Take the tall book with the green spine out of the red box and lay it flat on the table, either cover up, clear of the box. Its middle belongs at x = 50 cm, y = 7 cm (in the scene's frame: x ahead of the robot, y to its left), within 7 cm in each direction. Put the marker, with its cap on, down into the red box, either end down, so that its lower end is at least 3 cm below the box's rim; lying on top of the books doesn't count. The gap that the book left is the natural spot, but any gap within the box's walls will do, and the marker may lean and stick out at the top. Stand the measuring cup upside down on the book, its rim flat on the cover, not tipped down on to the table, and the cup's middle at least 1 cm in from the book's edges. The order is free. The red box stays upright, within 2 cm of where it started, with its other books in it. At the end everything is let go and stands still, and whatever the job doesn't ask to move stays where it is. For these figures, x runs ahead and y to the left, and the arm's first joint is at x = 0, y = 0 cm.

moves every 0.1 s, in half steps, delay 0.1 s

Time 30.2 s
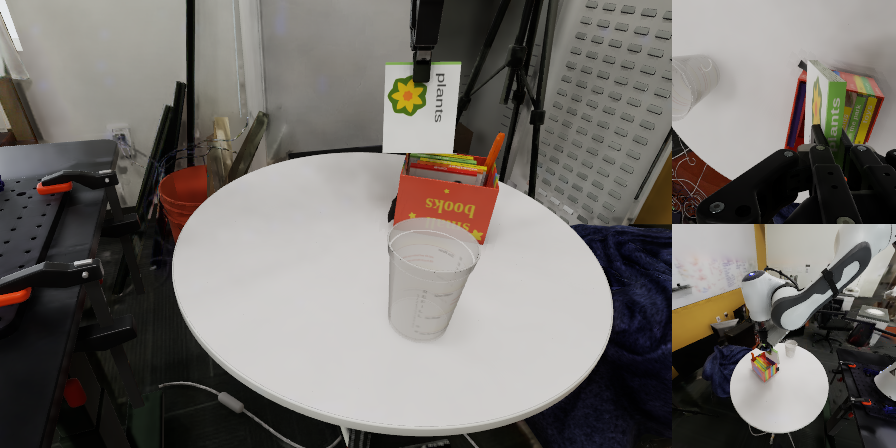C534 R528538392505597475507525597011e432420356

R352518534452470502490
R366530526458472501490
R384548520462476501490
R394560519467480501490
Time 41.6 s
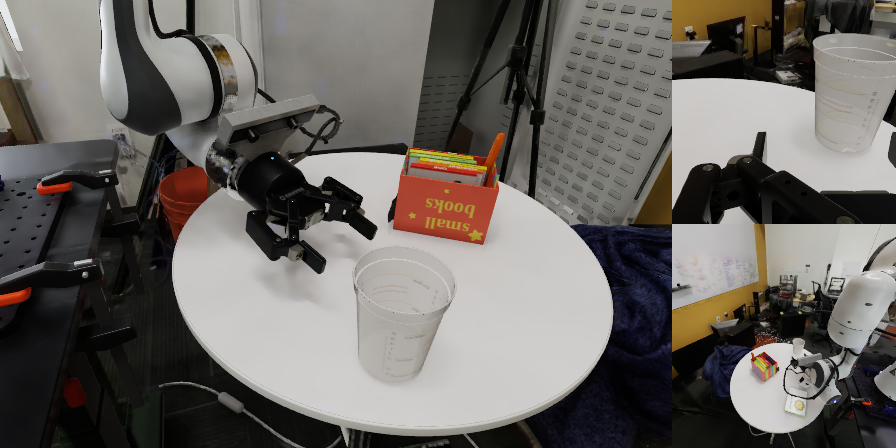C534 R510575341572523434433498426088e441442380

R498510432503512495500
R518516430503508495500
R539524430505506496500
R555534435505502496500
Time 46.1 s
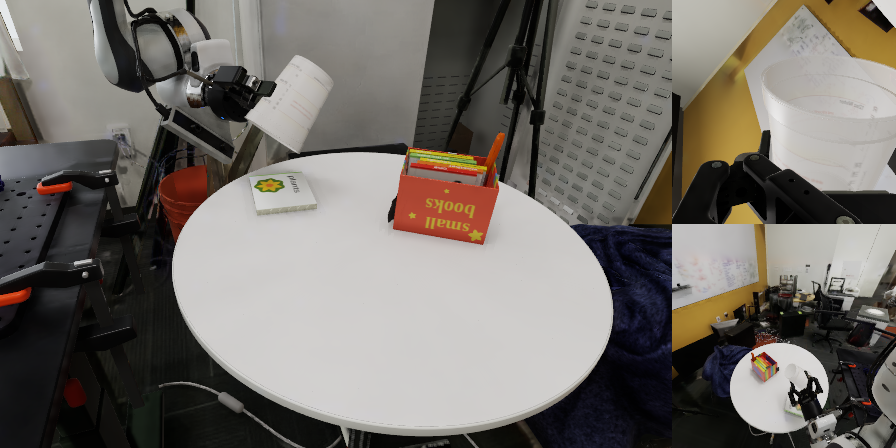C534 R490549395572486432556568546081e422449402

R457540561546516425490
R472550532540514433490
R481556512534514439490
R484550500524514451490
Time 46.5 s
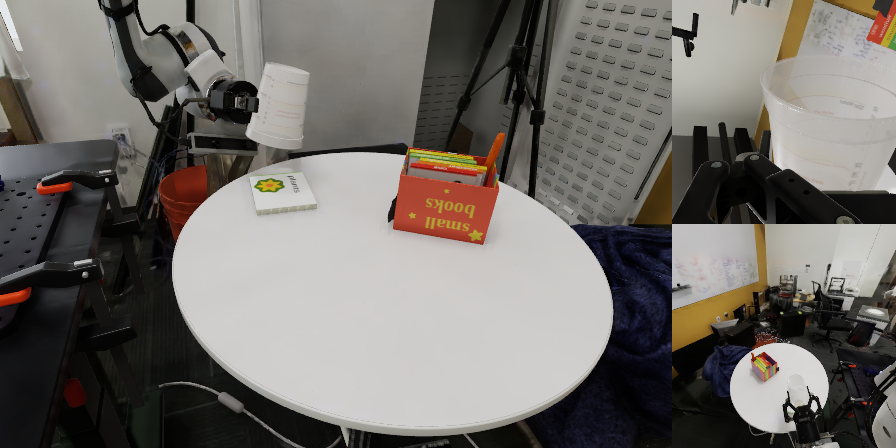C534 R484555407562482424578523558081e418463410

R485540498518512462490
R481522500508510475490e475554518
R480506502502510485490e474534517
R478496506498508492490
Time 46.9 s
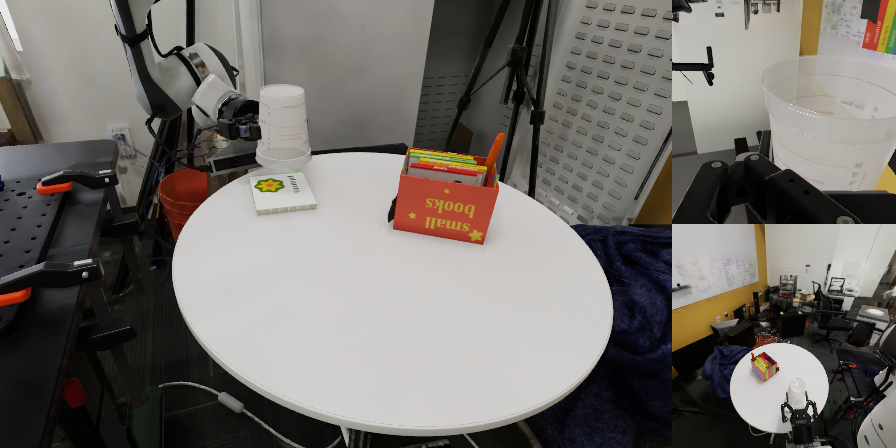C534 R485562406557480420582502557081e418473412

R478494506499506495490
R480496502499506497490
R482496499498506499490
R486496496497506498490
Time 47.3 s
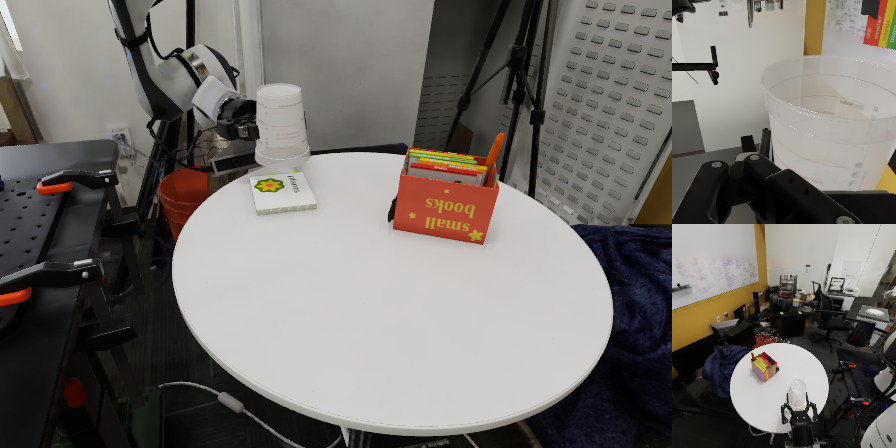C534 R484562407556479420582500557081e416474413

R489496498
R494496499
hold
hold
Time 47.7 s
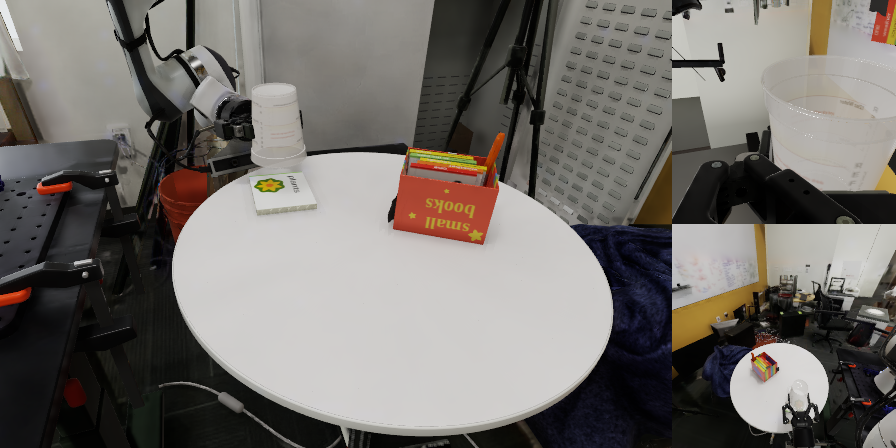C534 R482562407553478419584499555081e415475414

hold
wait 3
R497514501501498503490
R493526500501494503490
R487546502501492503490
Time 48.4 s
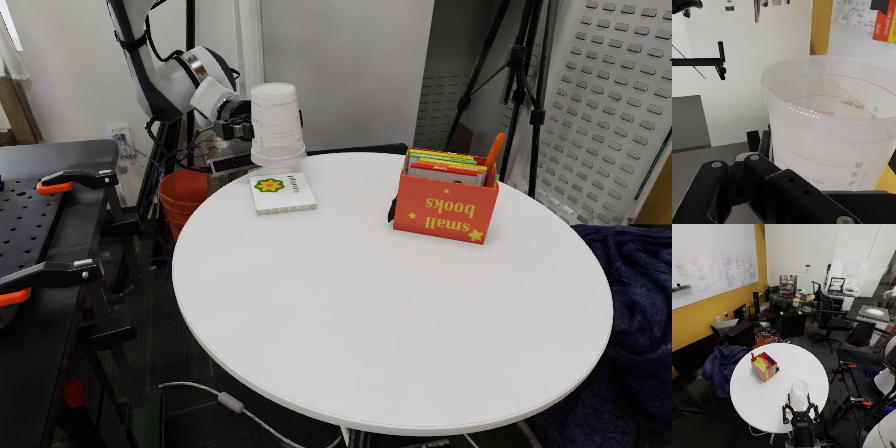C534 R482562407553477419584499555081e415476414

R482562503501488503490e466538515
R484570504502488501490e460544516
R487568506503488499490
R494556506504490498490
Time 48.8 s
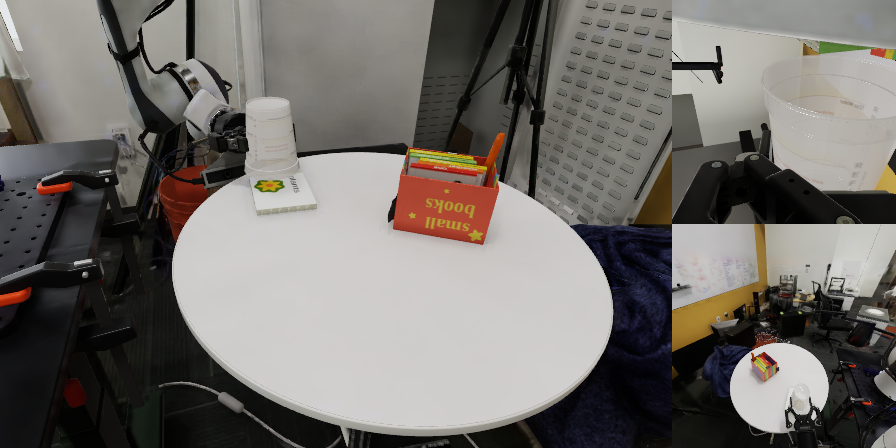C534 R479568407556476421582502558081e412480415

R502550504505494499490
R507540500507496500490e477528507
R510536499507498500490e475522506
R509524501507498500490
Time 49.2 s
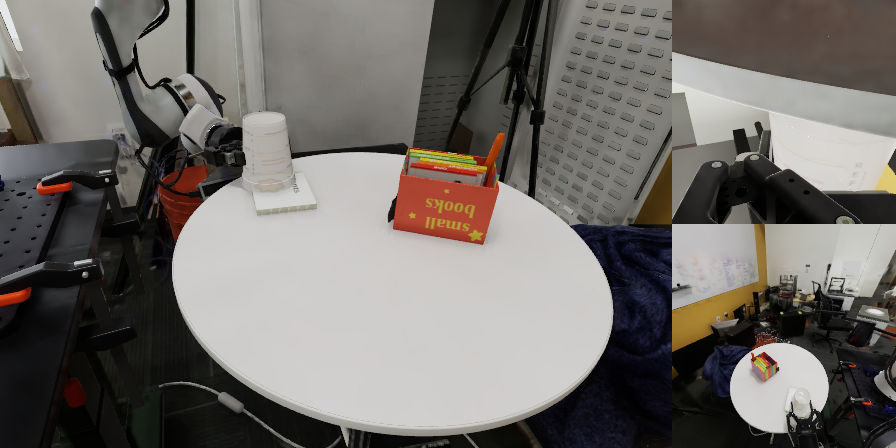C534 R478574407558475422580502560081e408486416

R506518506504496500490
R505516503
R506516501
R507516500
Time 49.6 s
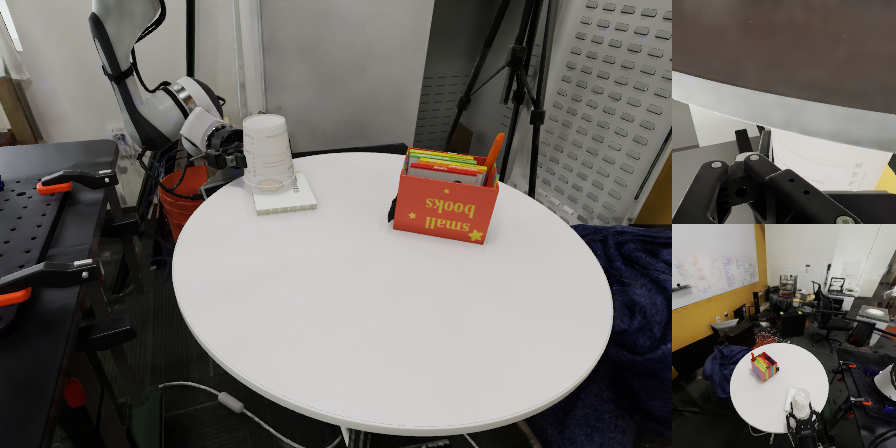C534 R478574407558475423580500560081e406487417

R507516500
R505516499
R505516499
R504508500504498505514
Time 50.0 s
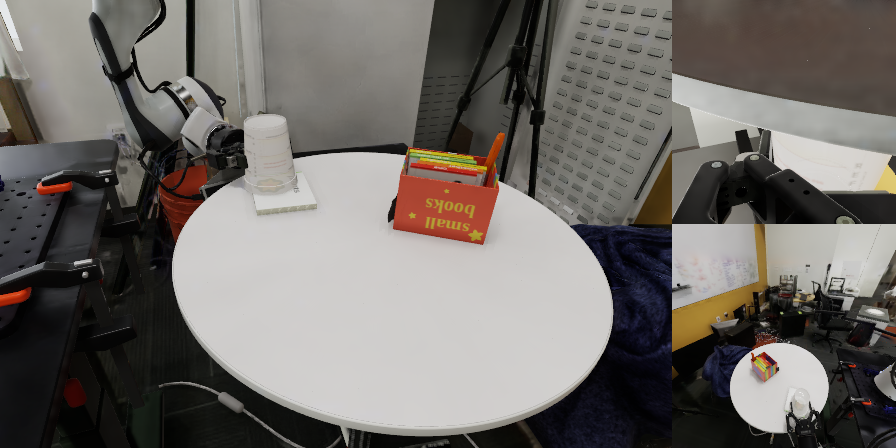C534 R479574407558475423580500560081e406487417

R503502499502498504507
R502498501502498504507
R498490499e475486506
R490472506e467478508
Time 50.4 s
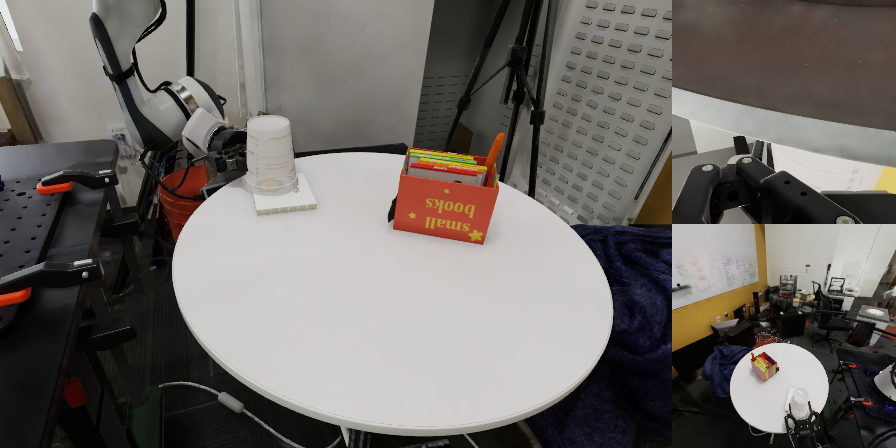C534 R479576408559478423579500561088e406487417

R483458513
R469442528
R460430537
R451414548e447442508
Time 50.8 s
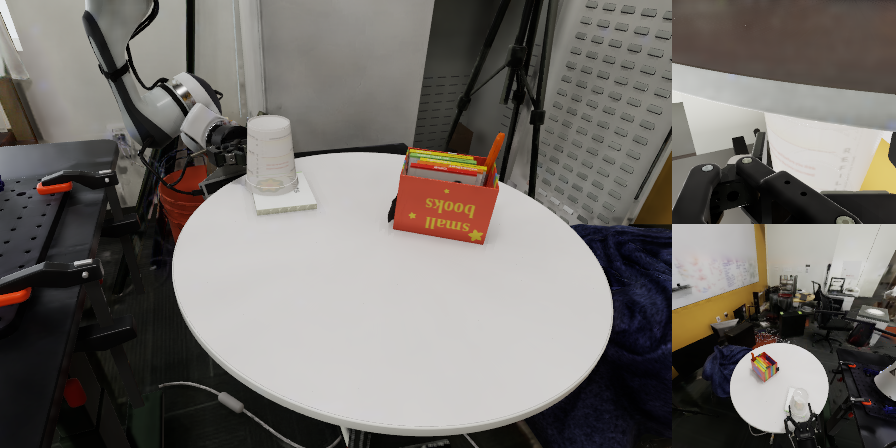C534 R478574411560478423579499562088e400486418

R440400555e439440508
R442404552497504498500
R445414542494504499500
R461438519494504499500
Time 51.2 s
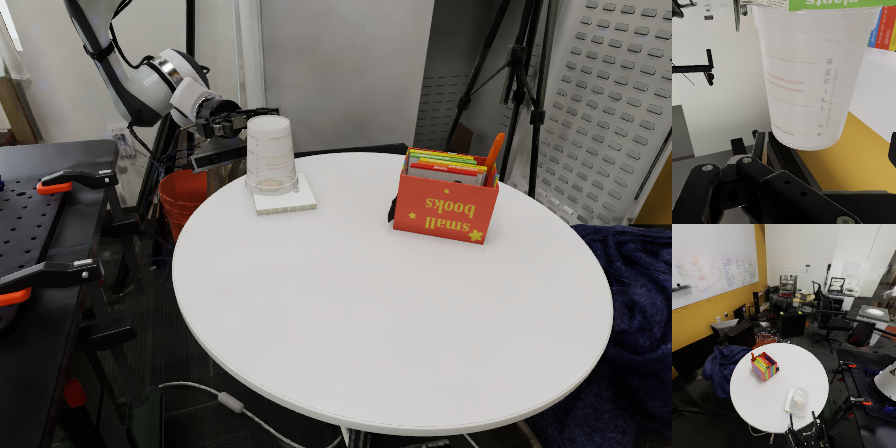C534 R471565421561480423578499562088e393481420

R479456499494506499500
R491468488495506497500
R494472483495506497500
R493472484495506497500
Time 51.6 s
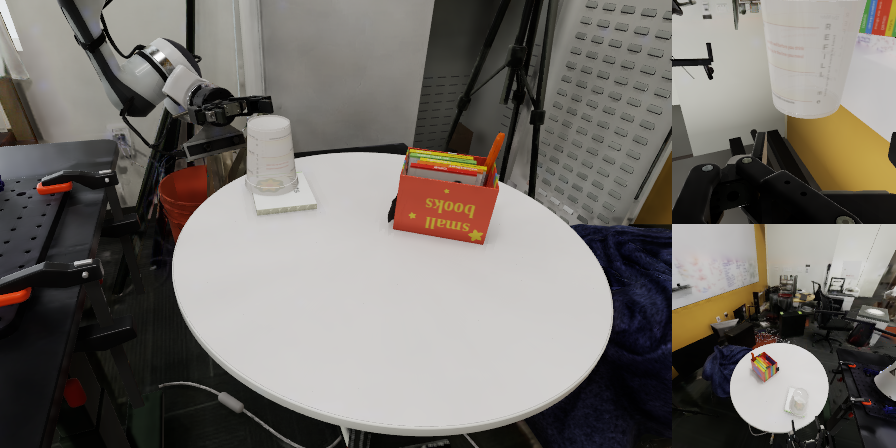C534 R469562424561480424578499563088e391479420

R490474485494506499500
R492478486496506500500
R493484491
R496490495
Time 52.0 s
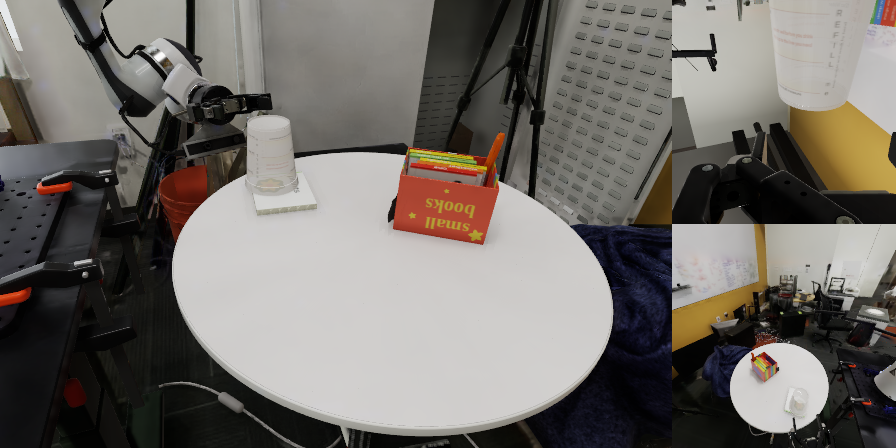C534 R468560423560477423579500561088e391479420

R497496498
hold
hold
hold
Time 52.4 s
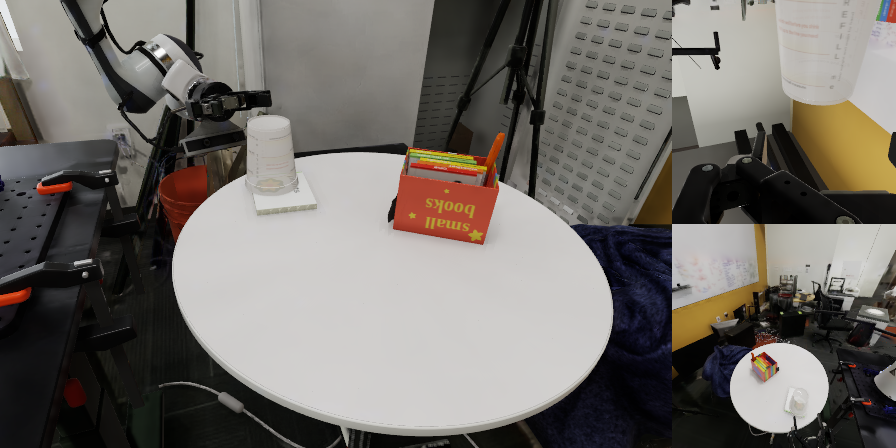C534 R468558422559478422580500560088e391477420

hold
hold
hold
hold
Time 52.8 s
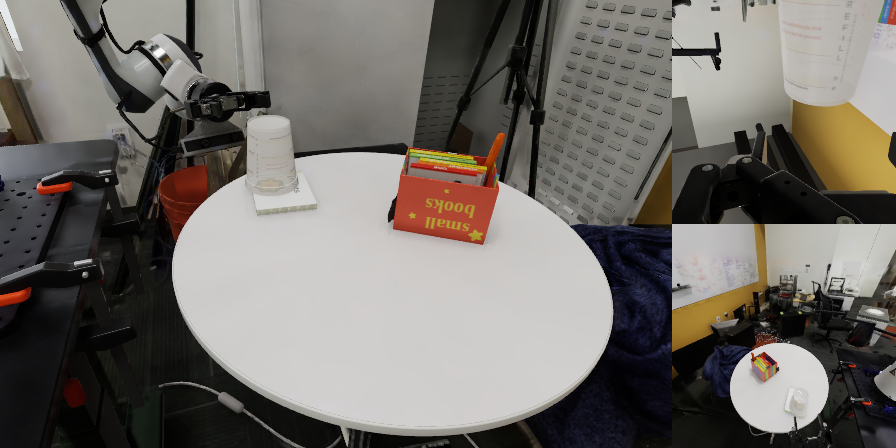C534 R468558422559478422580501560088e392477419

hold
hold
hold
hold
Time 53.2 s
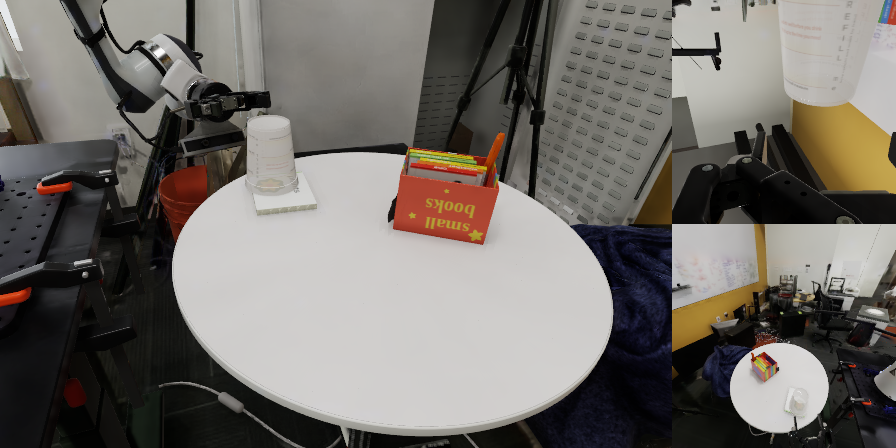C534 R468558422559478422580501560088e392477419

hold
hold
hold
hold
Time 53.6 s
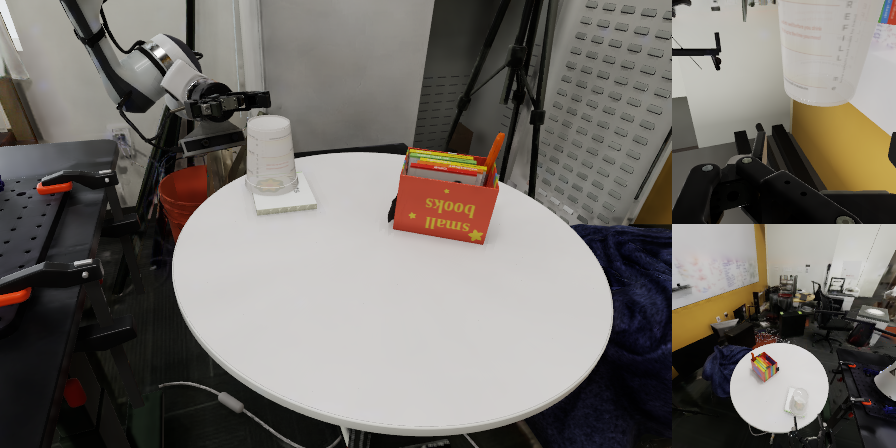C534 R468558422559478422580501560088e392477419

hold
hold
hold
hold
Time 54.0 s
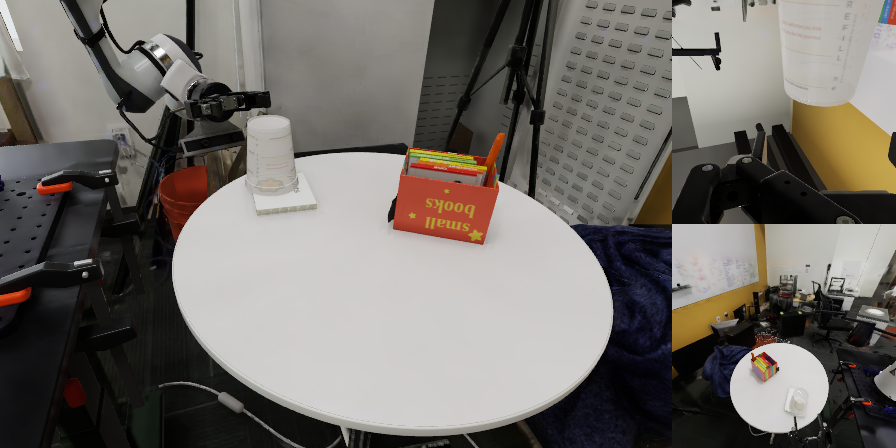C534 R468558422559478422580501560088e392477419

done
